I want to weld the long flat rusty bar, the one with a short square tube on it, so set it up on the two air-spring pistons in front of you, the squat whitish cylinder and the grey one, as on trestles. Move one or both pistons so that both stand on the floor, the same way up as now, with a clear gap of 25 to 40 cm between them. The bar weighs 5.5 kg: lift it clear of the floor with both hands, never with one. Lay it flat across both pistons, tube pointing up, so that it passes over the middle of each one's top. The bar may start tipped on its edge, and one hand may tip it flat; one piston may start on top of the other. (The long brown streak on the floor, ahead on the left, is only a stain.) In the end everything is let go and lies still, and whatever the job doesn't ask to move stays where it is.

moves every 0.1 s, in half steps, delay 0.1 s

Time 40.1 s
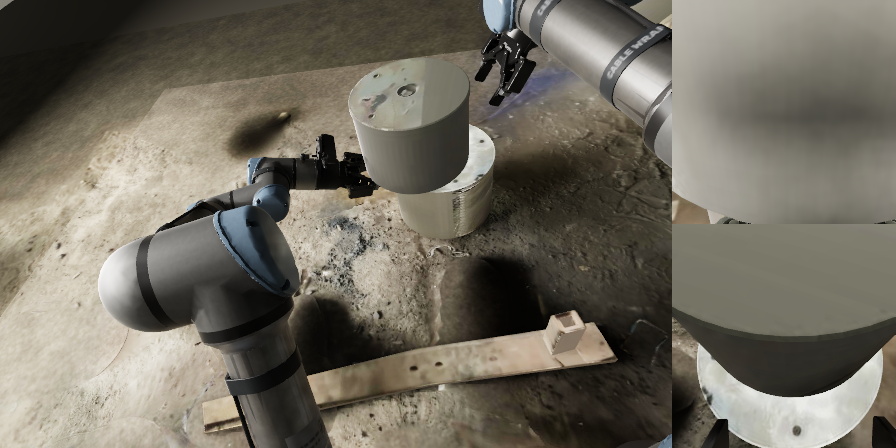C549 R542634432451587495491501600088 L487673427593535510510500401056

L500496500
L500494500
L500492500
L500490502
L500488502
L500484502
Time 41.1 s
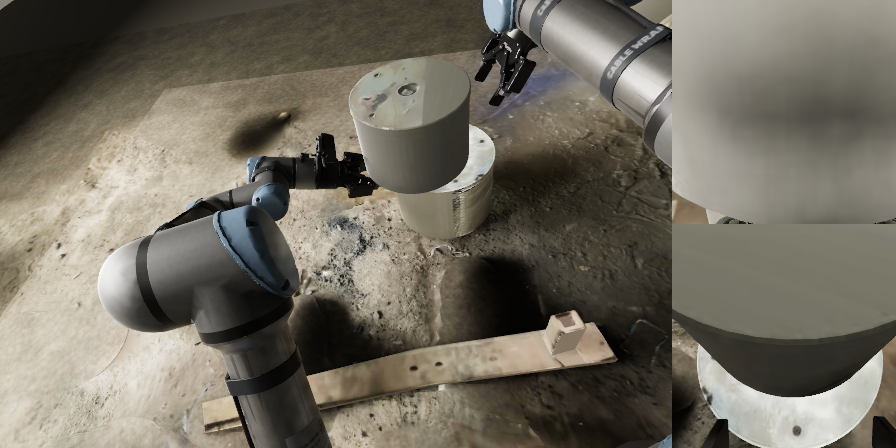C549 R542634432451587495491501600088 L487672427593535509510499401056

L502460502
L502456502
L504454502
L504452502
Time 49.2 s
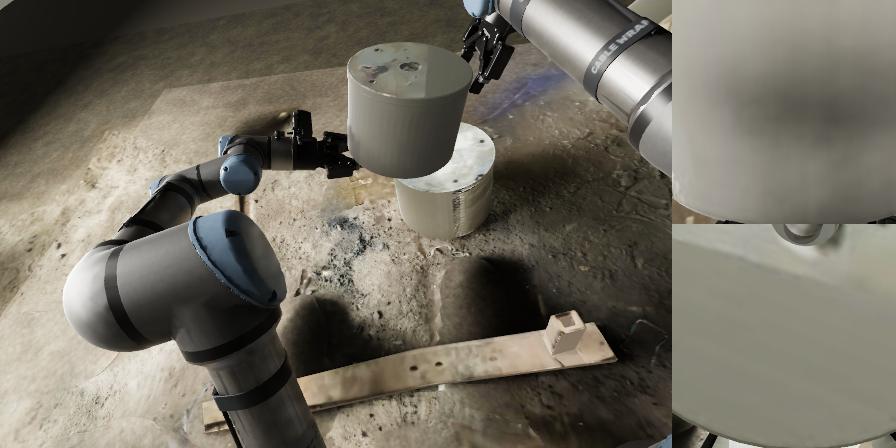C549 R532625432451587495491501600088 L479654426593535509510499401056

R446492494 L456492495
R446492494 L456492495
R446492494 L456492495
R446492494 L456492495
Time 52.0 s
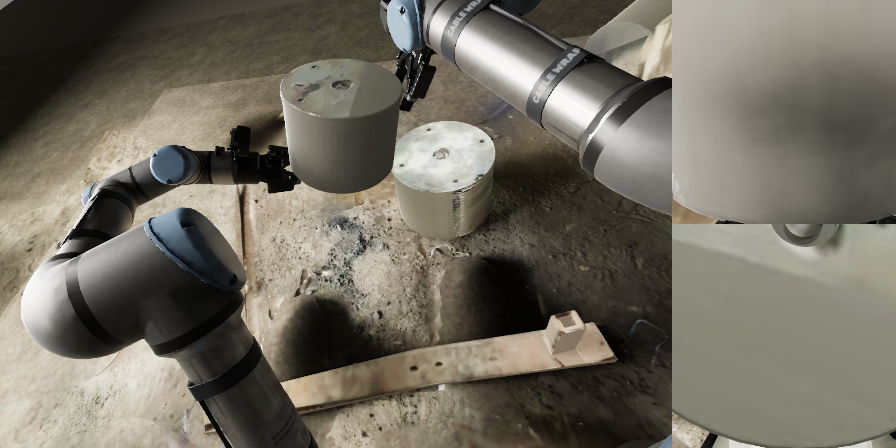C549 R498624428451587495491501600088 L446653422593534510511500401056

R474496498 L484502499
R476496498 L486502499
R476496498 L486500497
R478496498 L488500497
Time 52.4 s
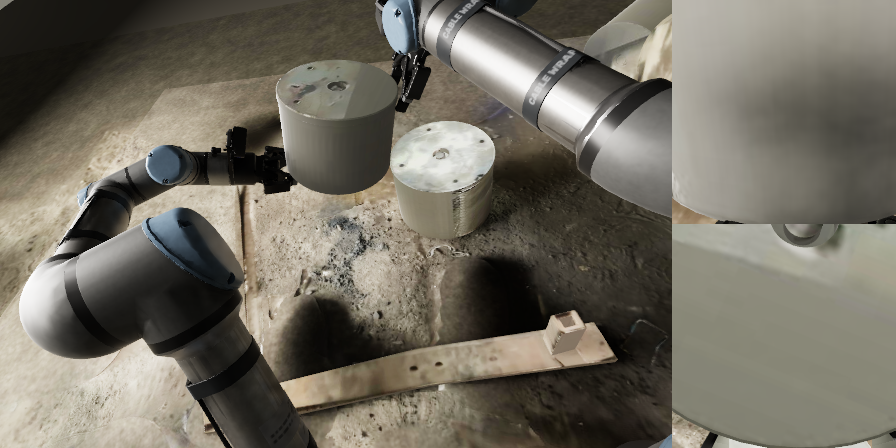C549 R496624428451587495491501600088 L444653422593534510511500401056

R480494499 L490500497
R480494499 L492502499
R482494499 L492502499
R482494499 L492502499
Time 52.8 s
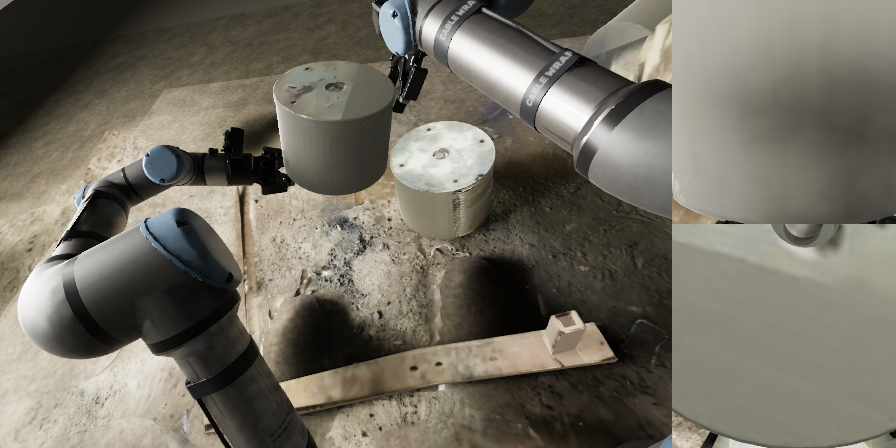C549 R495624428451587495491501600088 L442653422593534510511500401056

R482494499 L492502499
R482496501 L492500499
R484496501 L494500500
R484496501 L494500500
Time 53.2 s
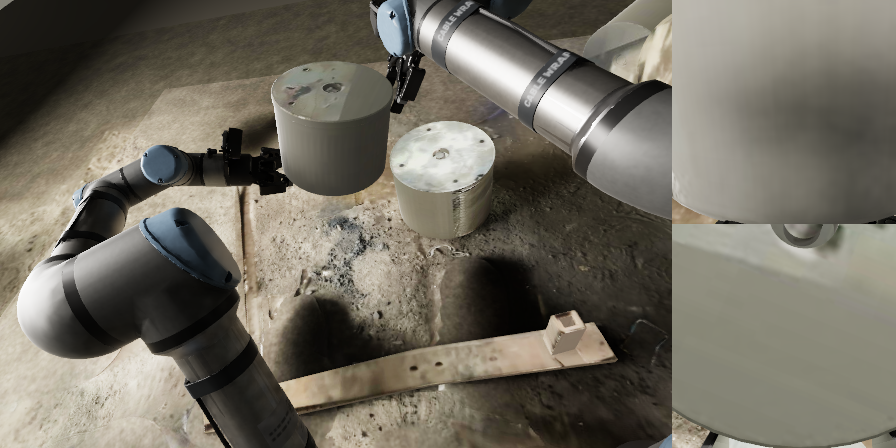C549 R494624428451587495491501600088 L441653422593534510511500401056

R484496499 L494502498
R482494499 L494502498
R482494499 L494502498
R482494499 L494502498
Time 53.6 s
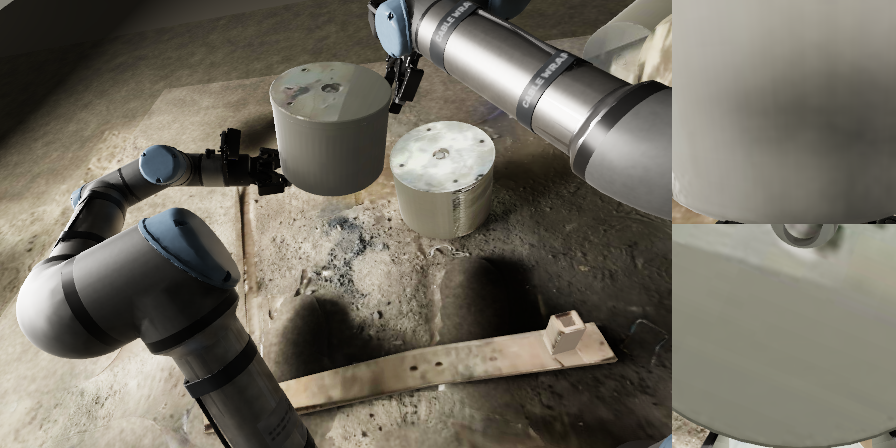C549 R493624428451587495491501600088 L440653422593534510511500401056

R482494499 L494500500
R484494499 L494500500
R486496499
R488496499
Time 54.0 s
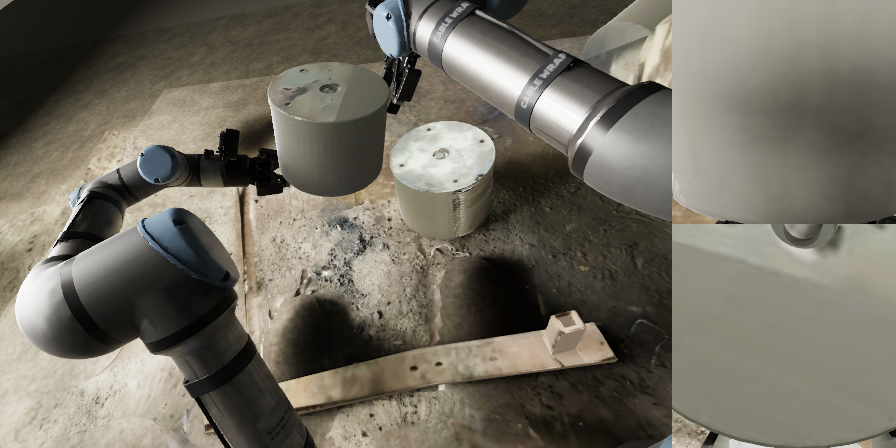C549 R492624427451587495491501600088 L439653422593534510511500401056

R488496501
R490496501
R490496501
R490496499
R490496499
R490496499
R488496499 L500502498
R488496499 L498504498
R484498499 L496506498
R482500499 L492508497
R478504498 L488512497
R474506498 L486514497
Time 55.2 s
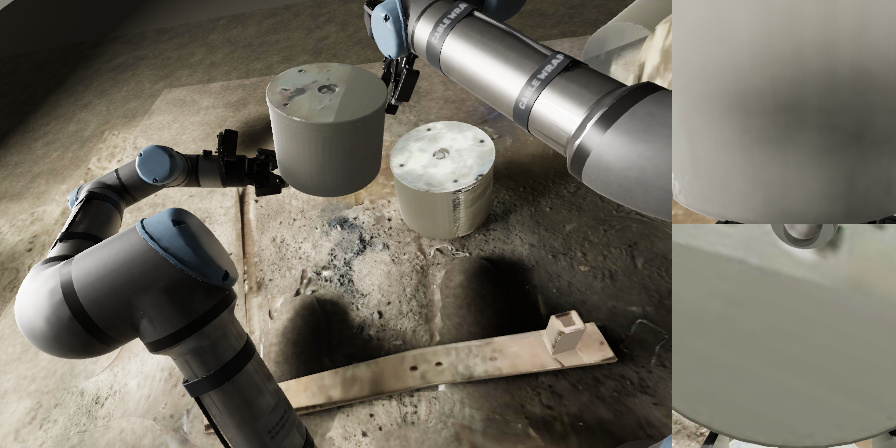C549 R491624427451587495491501600088 L438653422593535510511500401056

R470510496 L482516497
R468512496 L478516496
R464516495 L474518496
R462518495 L470520496
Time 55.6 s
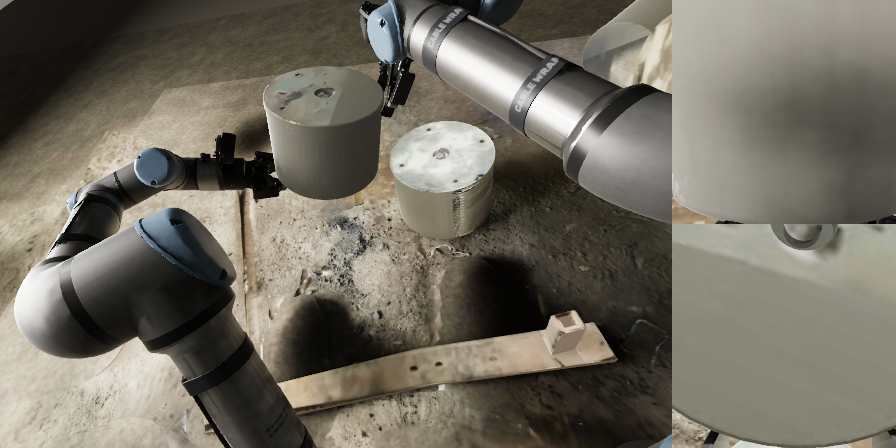C549 R489625427451587495491501600088 L436655421593534510511500401056

R458520495 L468524496
R456522495 L466524496
R454522495 L464526495
R454522495 L464526495
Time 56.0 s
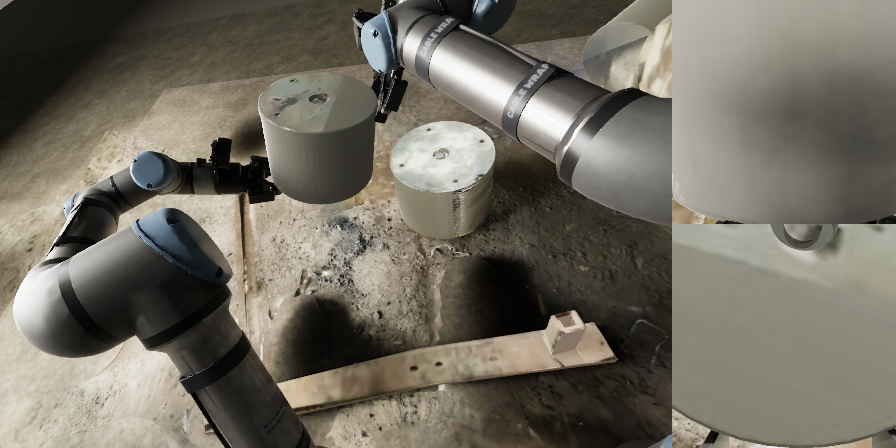C549 R485628427451587495491501600088 L432657421593534510511500401056

R454522495 L464526495
R454522495 L464526495
R454522495 L464526495
R454522495 L462528495
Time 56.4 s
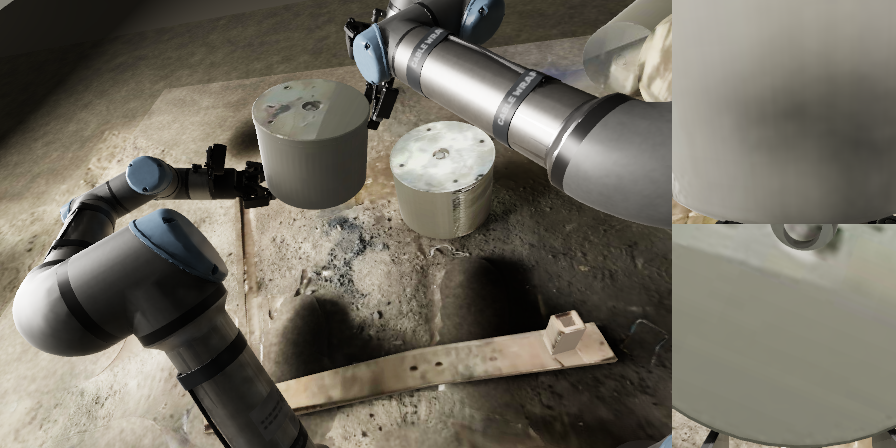C549 R481630426451587495491501600088 L428660420593534510511500401056

R454522493 L462528493
R452522493 L462528493
R452522493 L462528493
R452522495 L464526493
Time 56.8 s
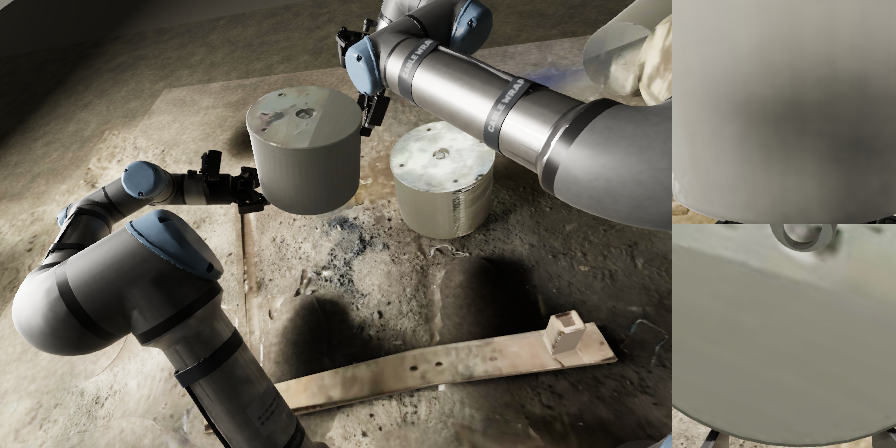C549 R477633426451587495491501600088 L423663420593535510511500401056

R454522495 L464526493
R454522495 L464526495
R454524495 L464526495
R452524493 L462528495
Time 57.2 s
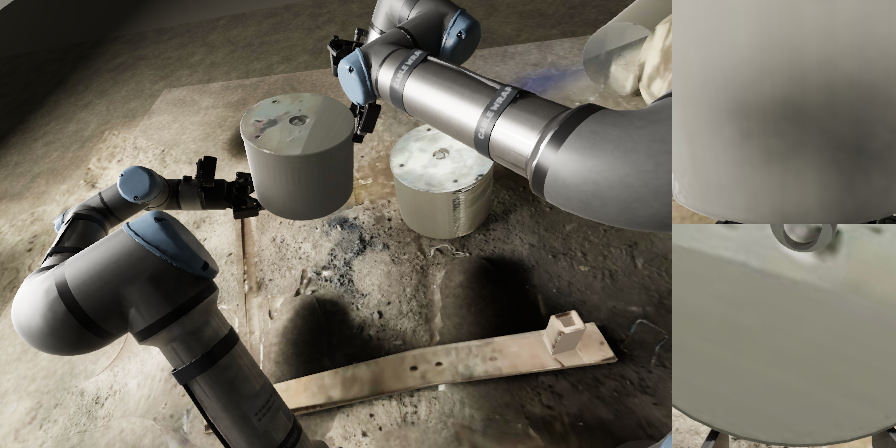C549 R472636425451587495491501600088 L419666419593535510511500401056

R452522493 L462528493
R452522493 L462528493
R452522493 L464526493
R454522495 L464526493
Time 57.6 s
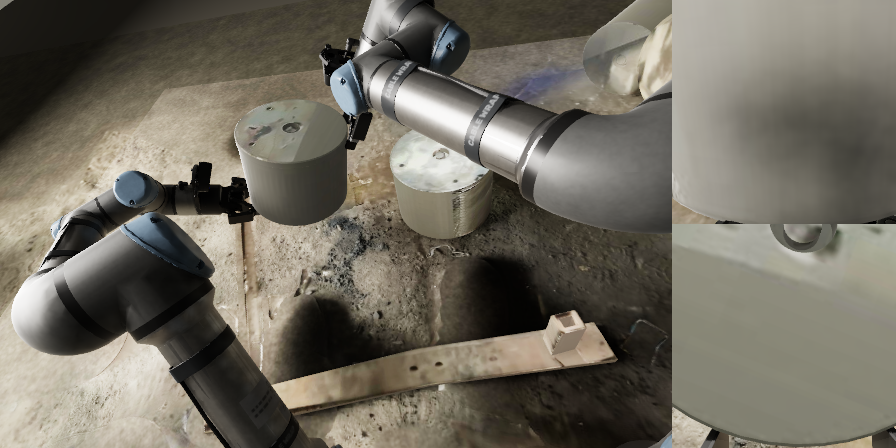C549 R467639425451587495491501600088 L414669419593535510511500401056

R454522495 L464526493
R454522495 L464526493
R454522493 L464528493
R454522493 L462528493
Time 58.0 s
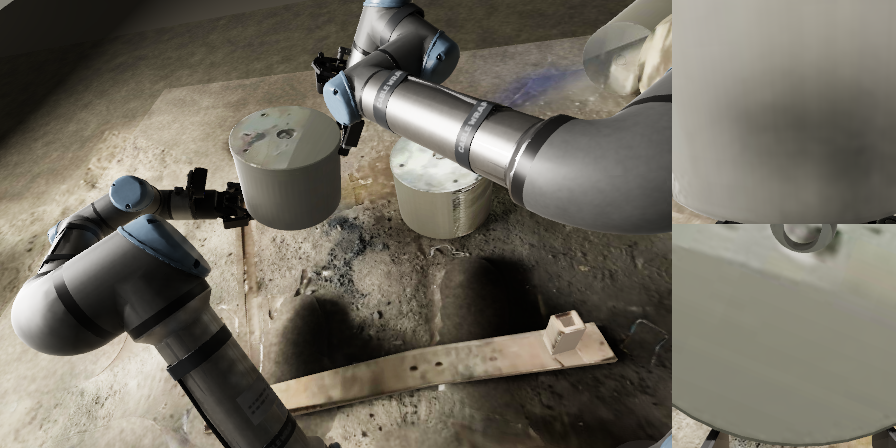C549 R462642424451587495491501600088 L409673418593535510511500401056

R452522493 L462528493
R452522493 L462528493
R452522493 L464526493
R454522493 L464526493
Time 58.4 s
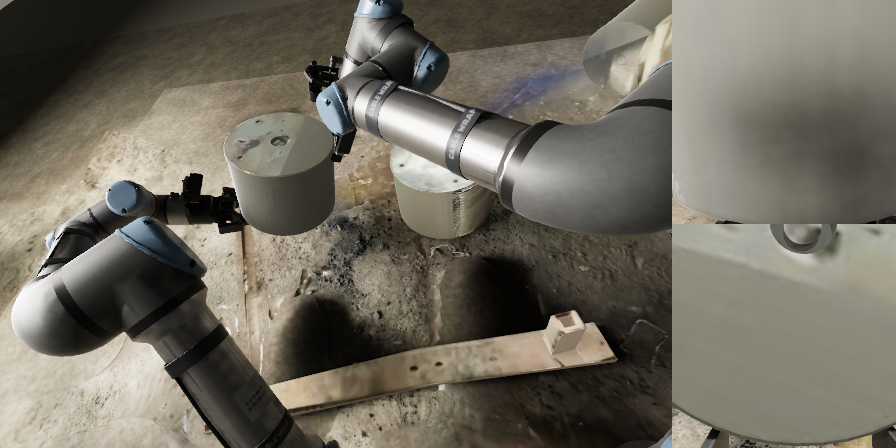C549 R458645424451587495491501600088 L405675418593535510511500401056

R454522495 L464526493
R454522495 L464526493
R452522495 L464528493
R452520495 L464528493
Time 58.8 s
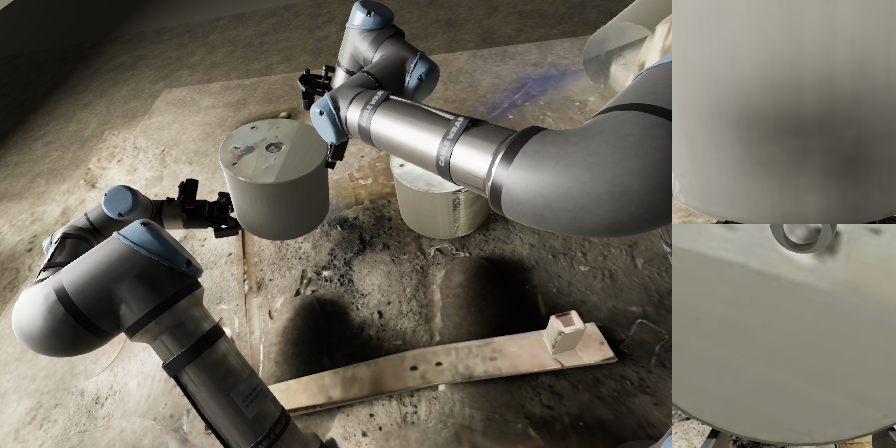C549 R454648423451587495491501600088 L401678417593535510511500401056

R452518495 L464528493
R452518493 L464528493
R452518493 L464526493
R452518493 L462526493
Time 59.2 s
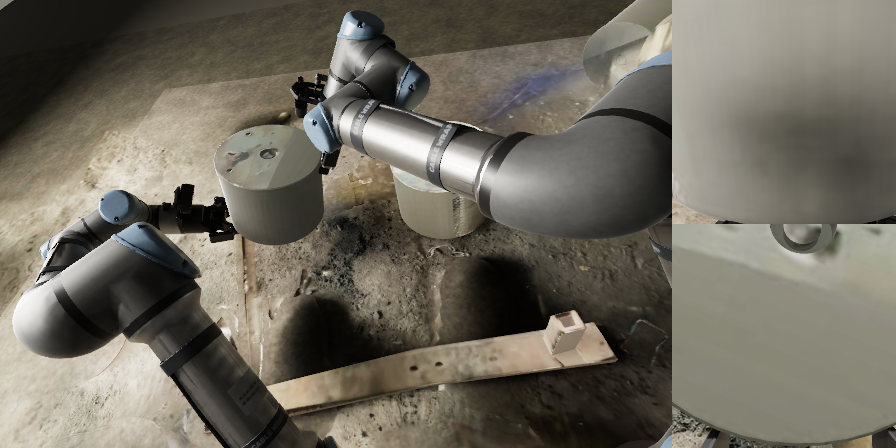C549 R450651423451587495491501600088 L396682417593535510511500401056

R452518495 L462526493
R452520495 L465526491
R452520495 L465528491
R452520495 L465528491
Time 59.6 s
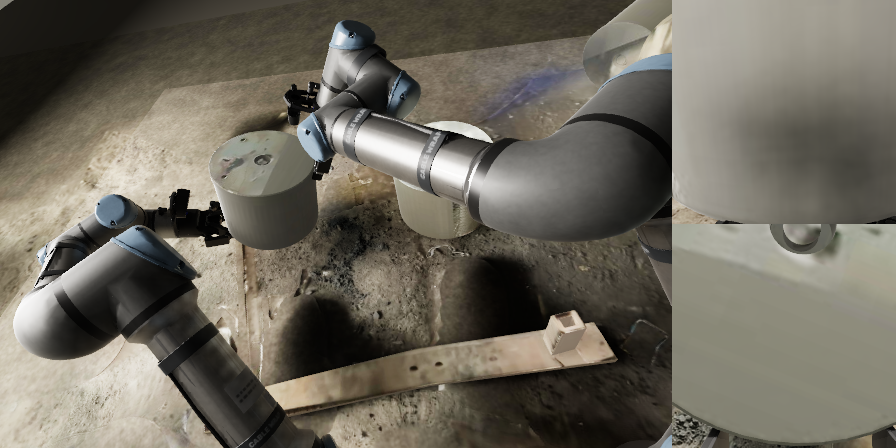C549 R445654422451587495491501600088 L392684416593535510511500401056

R452518495 L465528491
R452518495 L464528493
R452518493 L464526493
R452518493 L464526493
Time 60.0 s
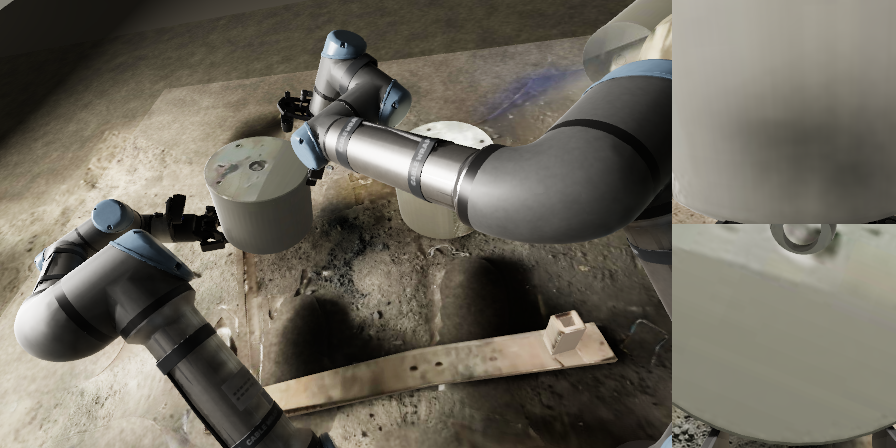C549 R441657422452587495491501600088 L387688416593535510511500401056

R452518493 L465526491
R452518493 L465528491
R452518495 L465528491
R452518495 L465528491
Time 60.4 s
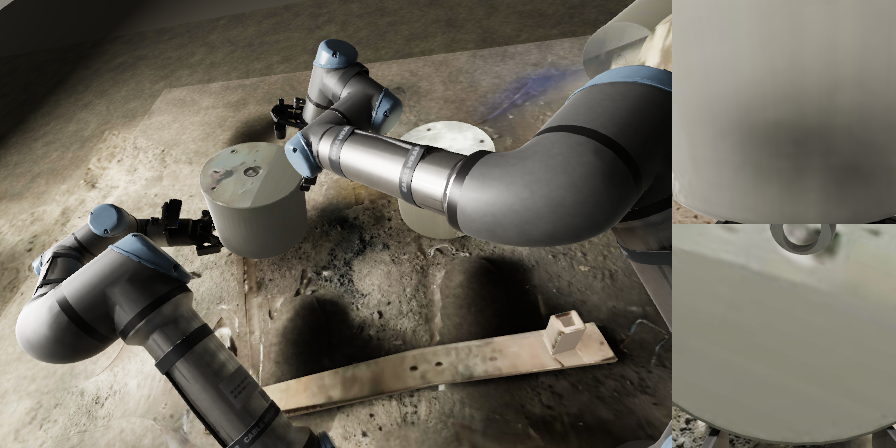C549 R436660421452587495491501600088 L382691415593535510511500401056

R452518495 L464528493
R452518495 L464526493
R452518495 L464526493
R452518493 L465526491
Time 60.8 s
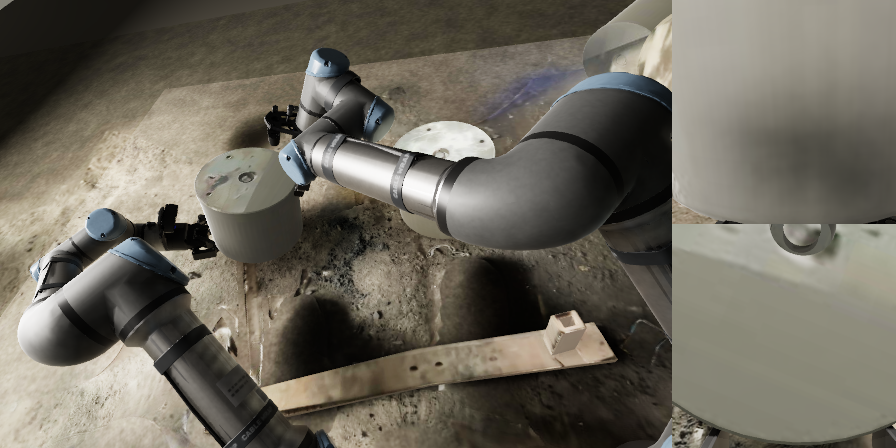C549 R431663420452587495491501600088 L378694415593535510511500401056

R462512493 L473520492
R464514493 L476522492
R466514496 L478522494
R472512496 L482520495
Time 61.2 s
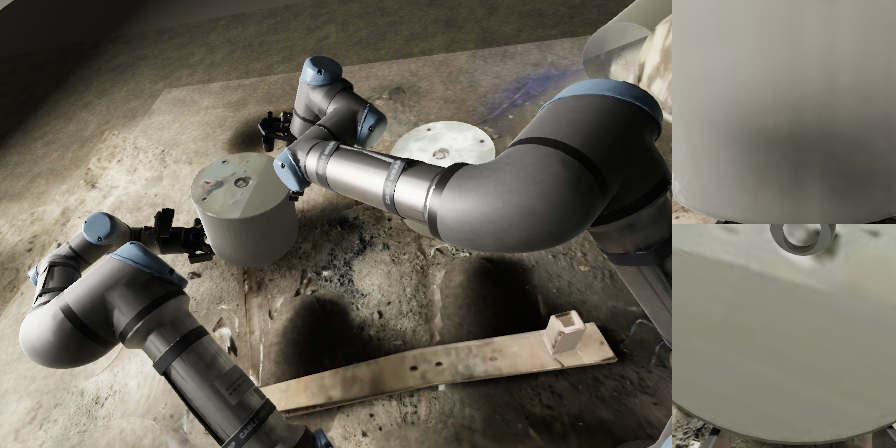C549 R428666420452587495491501600088 L374696414593535510511500401056

R474514496 L484522495
R476514496 L488524495
R478512496 L490522495
R480514497 L494522496
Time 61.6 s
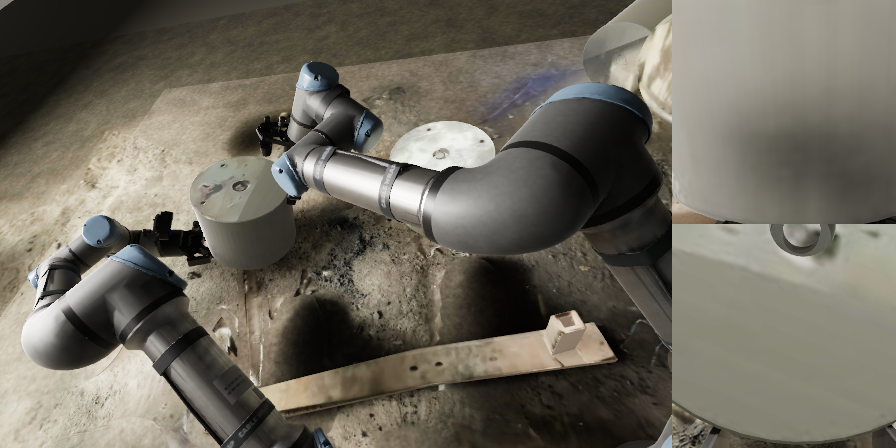C549 R426668420452587495491501600088 L372699414593535510511500401056

R484514497 L496522496
R486514497 L498524496
R488512497 L500520496
R488512497 L500518496
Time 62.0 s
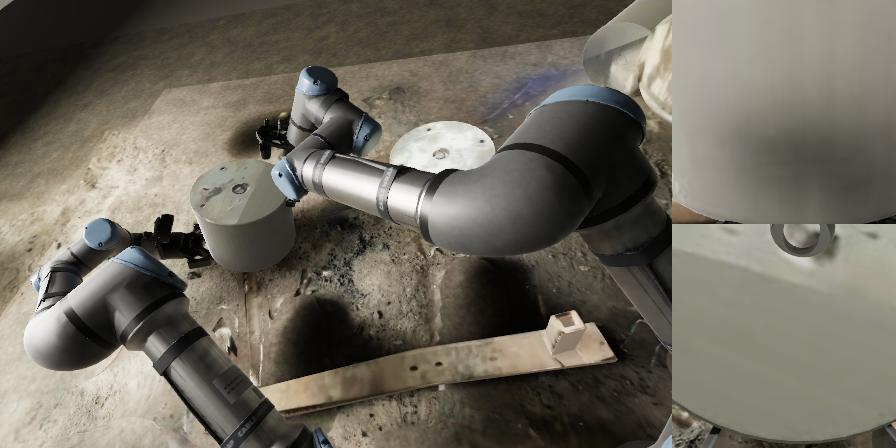C549 R425670420451587495491501600088 L371701414593535510511500401056

R490512497 L500518496
R490512497 L502518496
R490512497 L502518496
R490508495 L502514496
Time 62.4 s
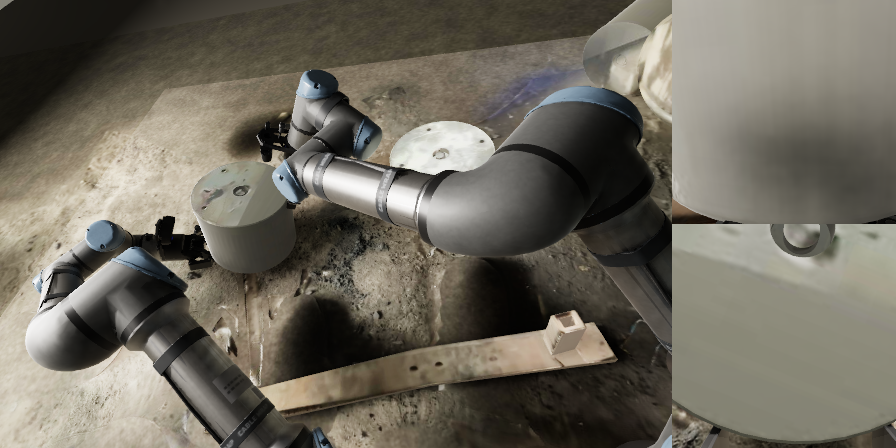C549 R424672420451587495491501600088 L371703414593535510511500401056

R492506495 L502512496
R492506495 L502512496
R492506495 L502512496
R492506497 L502512496
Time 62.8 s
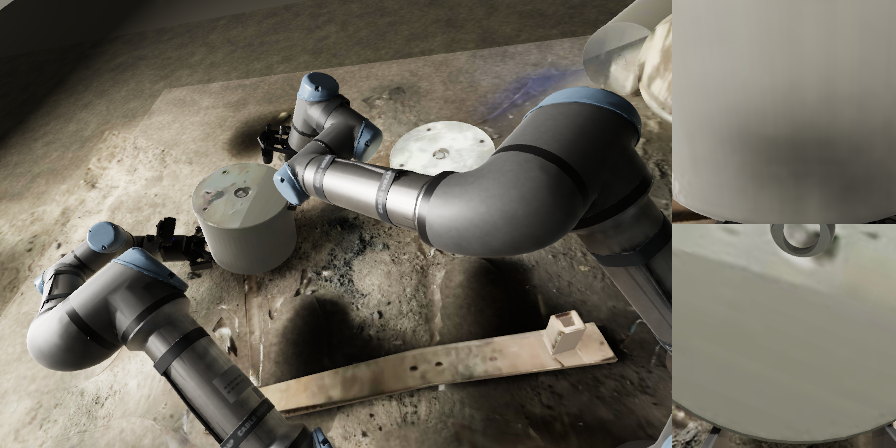C549 R424673420451587495491501600088 L371704414593535510511500401056

R490506497 L502512496
R490504497 L504510496
R490504497 L504510496
R492504497 L504510496
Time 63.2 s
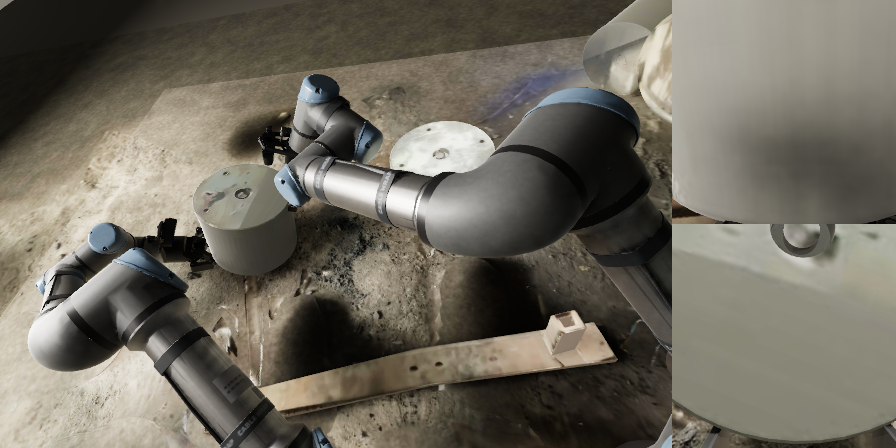C549 R424674420451587495491501600088 L371705414593535510511500401056

R492504497 L504512496
R492504497 L504512496
R492504497 L504510496
R492504497 L504510496
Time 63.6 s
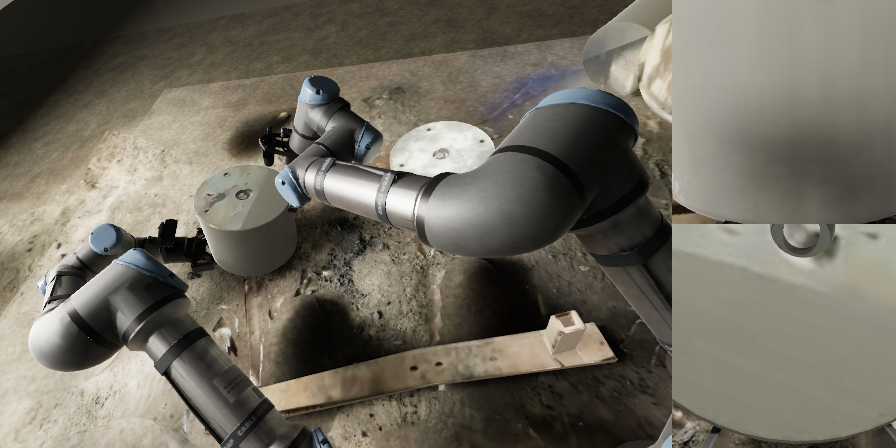C549 R424675420451587495491501600088 L371706414593535510511500401056

R492504495 L504510496
R492506495 L504512496
R492506495 L504510496
R494506496 L504510496
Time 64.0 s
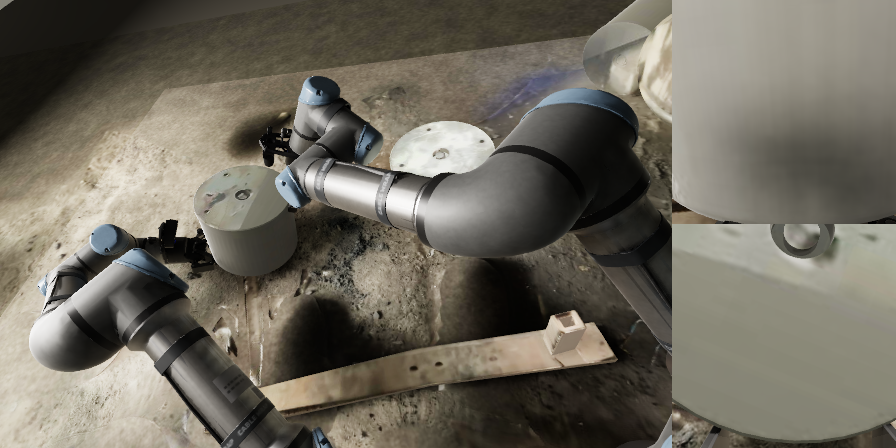C549 R424675420451587495491500600088 L371707414593535510511500401056

R494506496 L504510496
R496506496 L504508496
R496506496 L504508496
R496506496 L504506496
R496506496 L504506496
R496506496 L504506496
R496506496 L504506496
R498504496 L504506496
R498504496 L504506496
R500506496 L502508496
R502506498 L502508496
R504506498 L500510496
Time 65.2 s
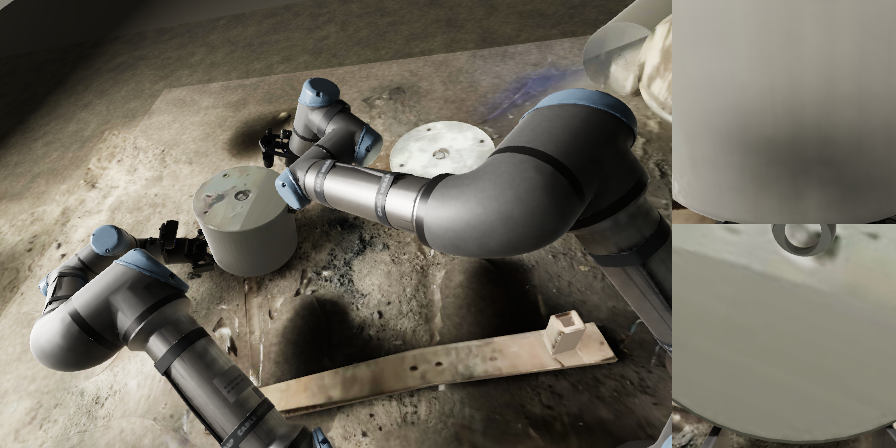C549 R424675420451587495491500600088 L371707414593535510511500401056

R508506499 L498512496
R512504501 L498514496
R516500501 L496514496
R522490504 L494512496
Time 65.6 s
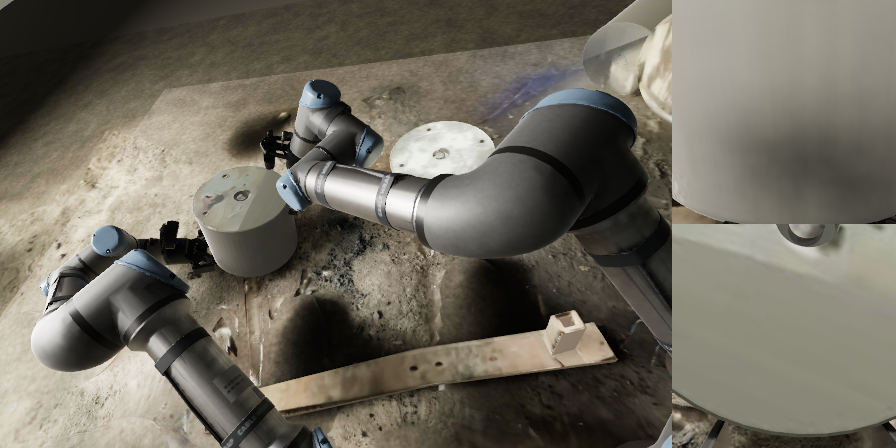C549 R424677419451587495491501600088 L370708414593535510511500401056

R528484504 L490512495
R528474504 L490510495
R528466504 L486508495
R526460504 L486506495
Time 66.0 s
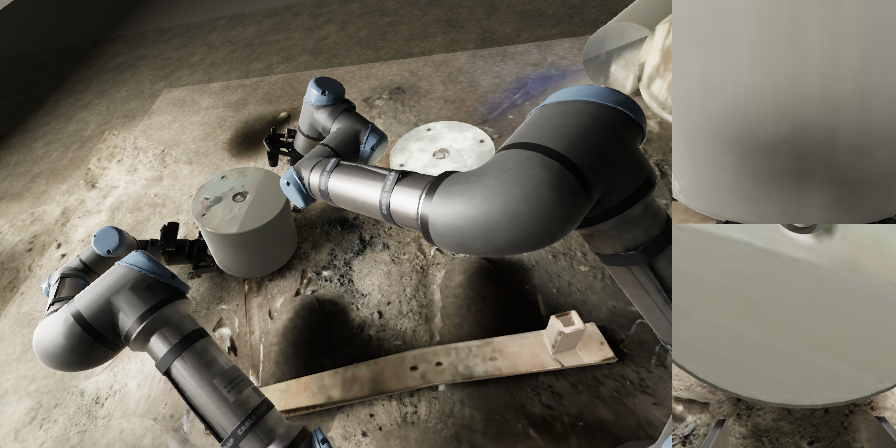C549 R427675420451587495491501600088 L370709414593535510510500401056

R524460504 L486504495
R520456501 L488504495
R518454501 L488504495
R514450503 L490504495
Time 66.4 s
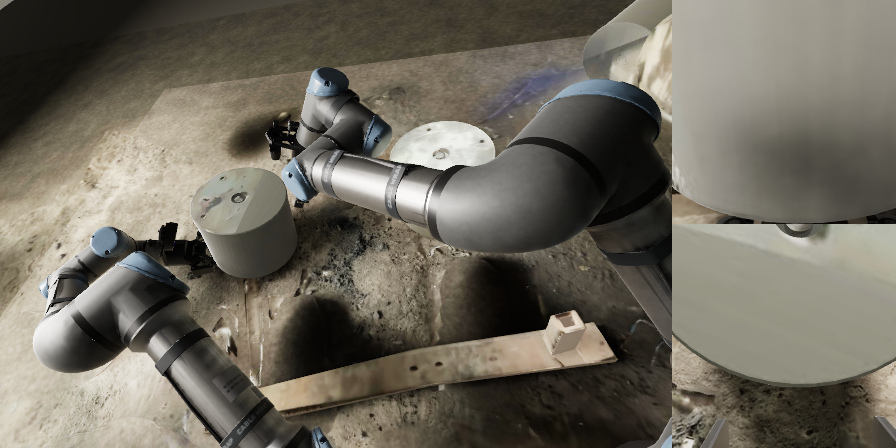C549 R429671420451587495491501600088 L369709414593535510510500401056

R514448503 L490504495
R514448503 L490504495
R514448503 L490504495
R512446503 L488504495
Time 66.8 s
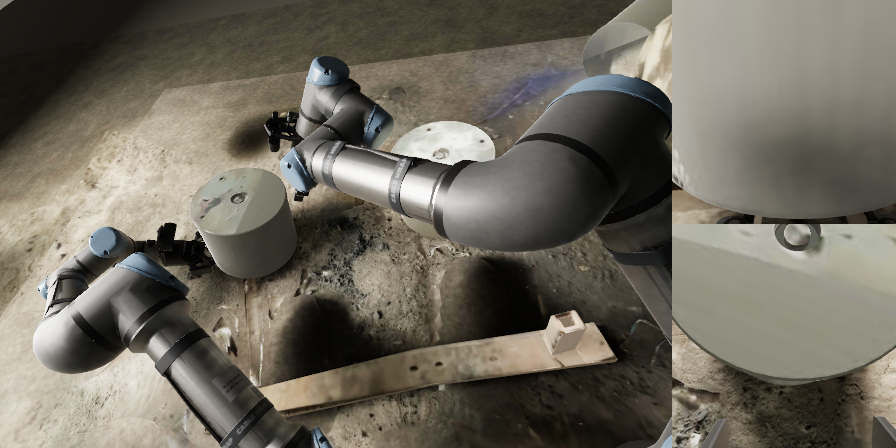C549 R431665420451587495491501600088 L368709414593535510510500401056

R512446503 L488504495
R510446503 L488504495
R510446503 L488504495
R510446503 L490504495
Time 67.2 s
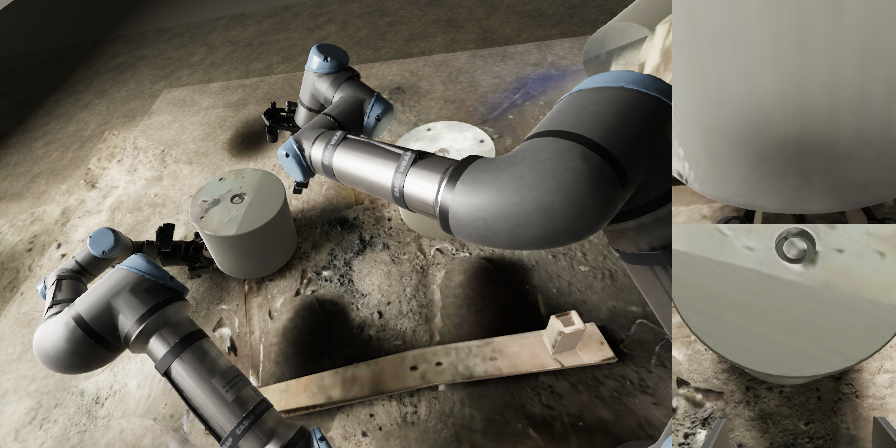C549 R432659420451587495491501600088 L367709413593535510510500401056

R510448503 L490504495
R510448503 L490504495
R510448503 L488504495
R510446501 L486504495
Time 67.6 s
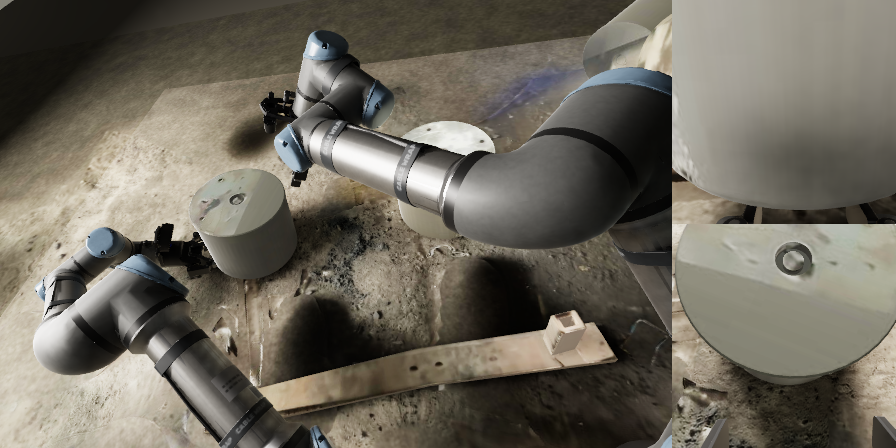C549 R433654420451587495491501600088 L366709413593535510510500401056

R510446501 L486504495
R500500500 L500500500
R500500500
R498508500 L502502498
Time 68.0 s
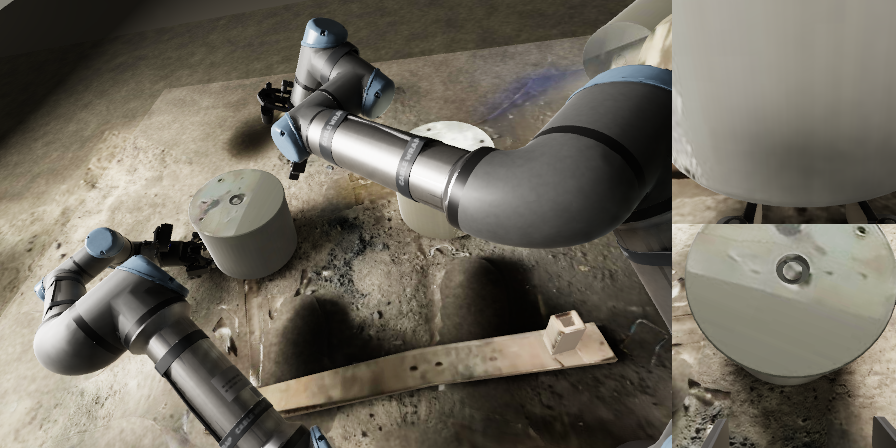C549 R434649420451587495491501600088 L365709414593535510510500401056

R500508500 L502504498
R500506500 L502506498
R500504500 L502508498
L502510498
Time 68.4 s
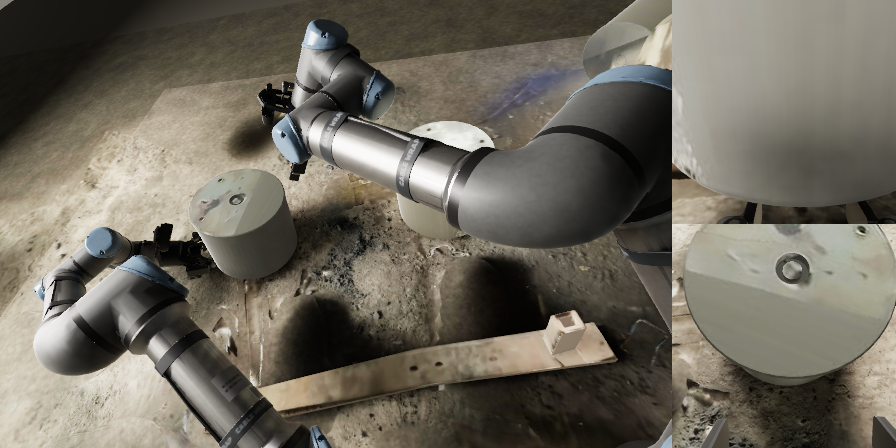C549 R434649420451587495491500600088 L365709414593535510510500401056

L502512498
L502514498
L502514496
L502514496
L500514496
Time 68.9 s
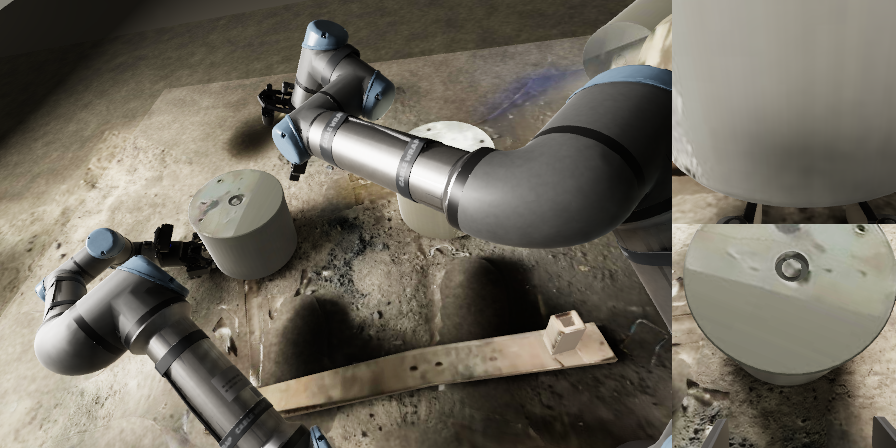C549 R434650420451587495491500600088 L365710414593535510511500401056

L500514496
L500514496
L500514496
L500510496
L498508496
L496504496
L492502495
L488502495
L484502495
L478502492
L476502492
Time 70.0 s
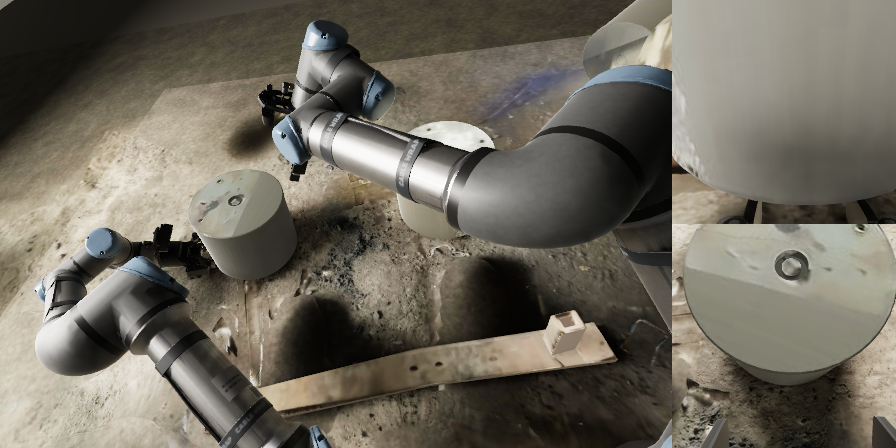C549 R434650420451587495491501600088 L364710414593535510510500401056

L474502492
L472504494
L500500500
L500500500
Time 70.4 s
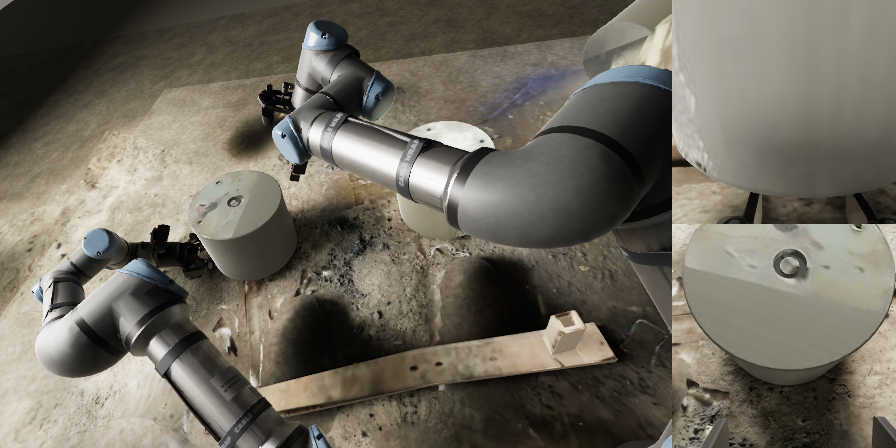C549 R434650420451587495491500600088 L362710414593535510510500401056

L504502500
L504504500
L504506498
L502508498
L502510498
L502512498
L500514496
L500512496
L498510496
L494508496
L490506495
L486506495
L480504495
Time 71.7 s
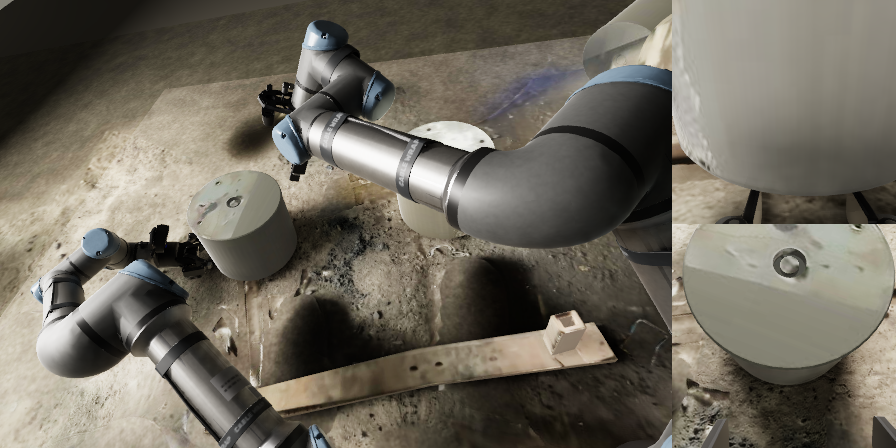C549 R434650420451587495491500600088 L361710414593535510510500401056

L476504492
L474502492
L474500492
L479498482
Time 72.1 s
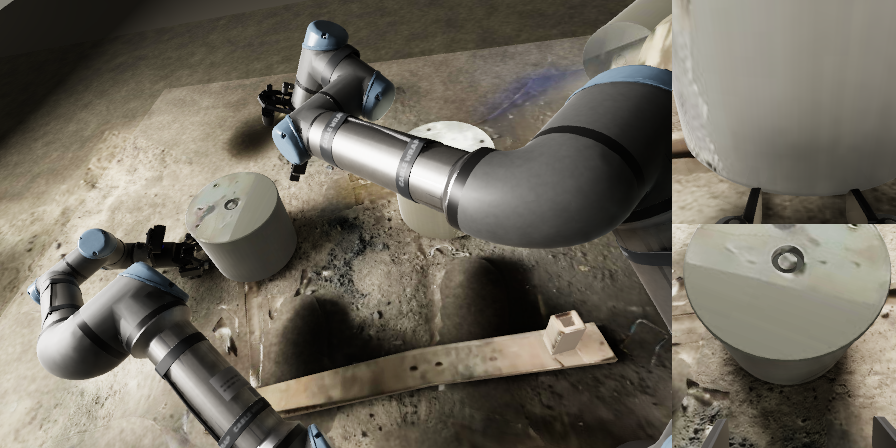C549 R434650420451587495491500600088 L359710414593535510511500401056

L484500471498502502500
L486500465
L489494459498502506514
L489488459499502508514
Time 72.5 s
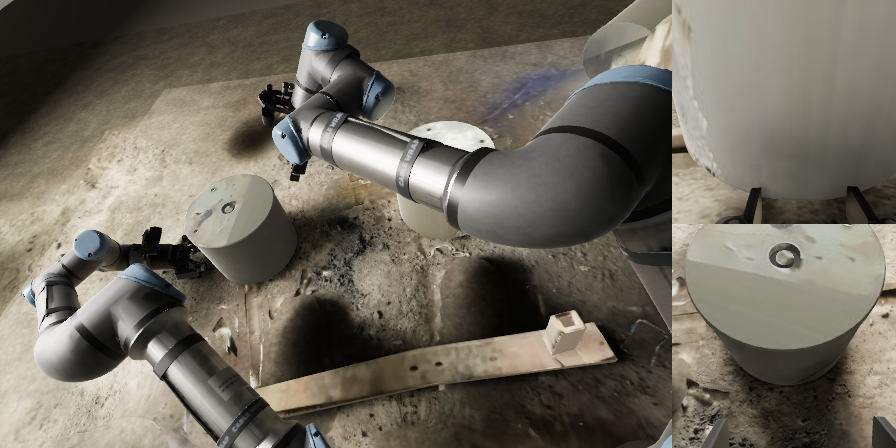C549 R434650420451587495491500600088 L357709412593535510510500401056

L489484455499500510514
L489482455499500512514
L493486463497500508500
L497486462497500508511
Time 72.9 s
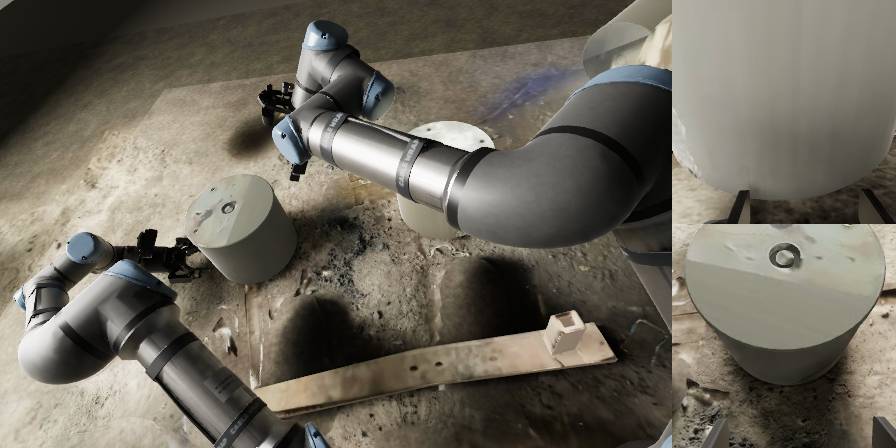C549 R434650420451587495491500600088 L356707407592539509510501401070

L499488460497500508511
L501486456497500510511
L501484454497500510511
L501484452497500512500
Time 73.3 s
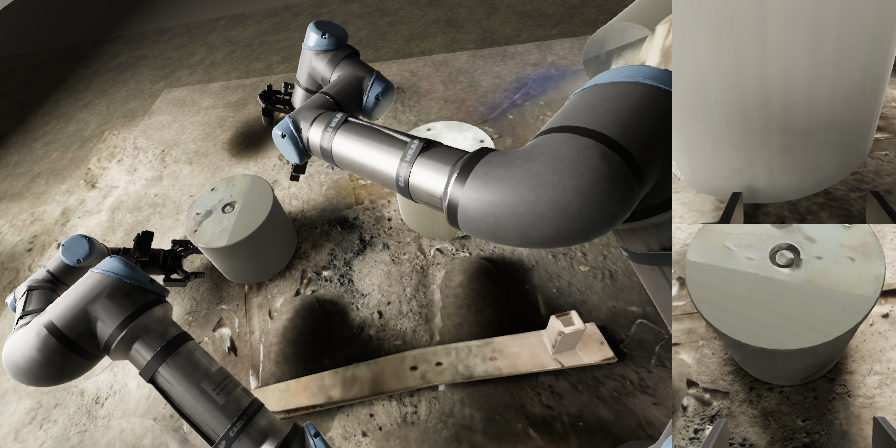C549 R434650420451587495491500600088 L355705403590542509510500401079

L501484452497500510500
L504484450497500512507
L506486450497502512507
L508486450497502512507
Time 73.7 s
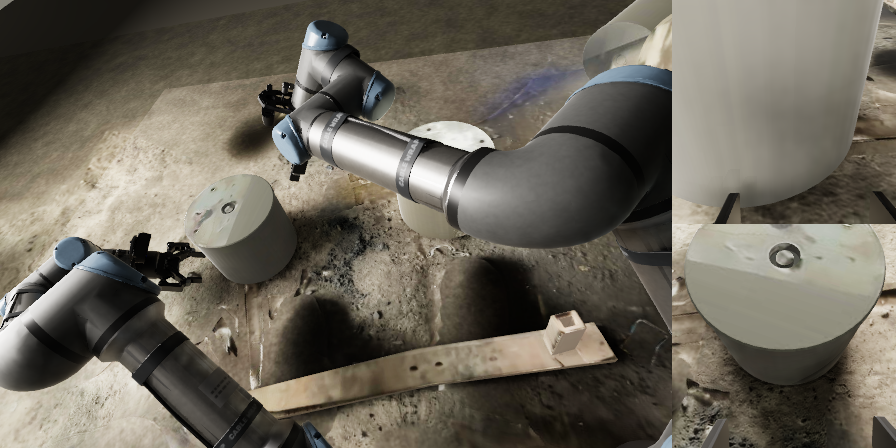C549 R434650420451587495491500600088 L356702397588547509510500401081

L510486451497502512507
L510486449499500510500
L510486449499500510500
L510486449499500510500
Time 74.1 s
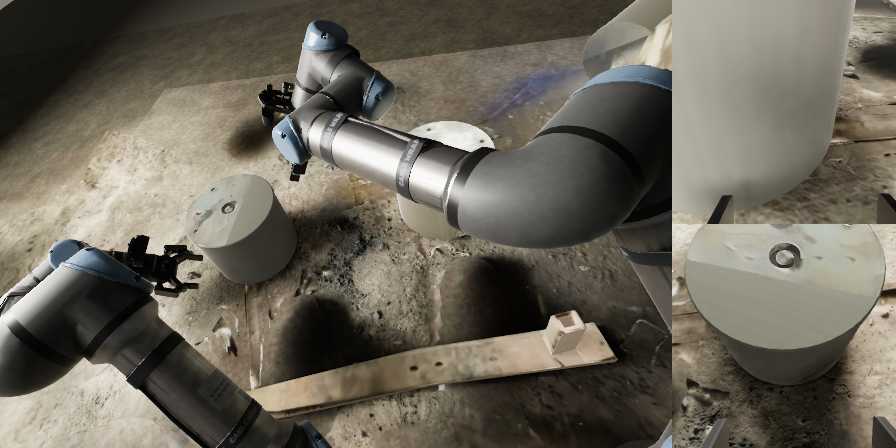C549 R434650420451587495491501600088 L357700393586550509510500400088

L509490457497500510500
L511492459497500510500
L511492459497500510500
L513492455497500512500
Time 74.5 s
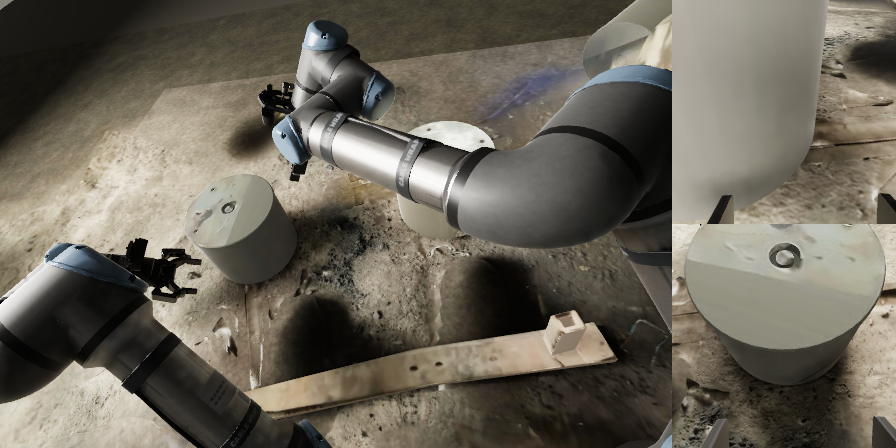C549 R434650420451587495491501600088 L358698388584554509510501400088

L513490453497500512500
L516490451497500512500
L516490451497500512500
L516492451497500512500
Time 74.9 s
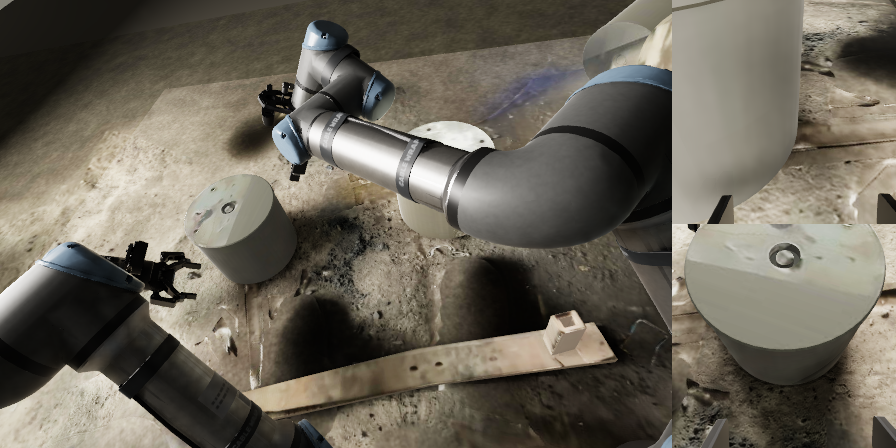C549 R434650420451587495491501600088 L360696383581558508510501400088

L515492455497500512500
L513494457497500512500
L513494461497500510500
L511494463497500510500
